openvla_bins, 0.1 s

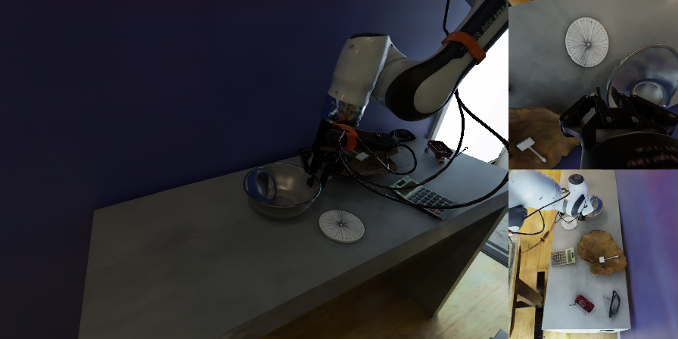R 163 33 645, -17 85 49, -97 -6 -22, 31. Camera 436, -2 -85 -53

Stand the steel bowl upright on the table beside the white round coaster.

128 128 128 128 128 128 40
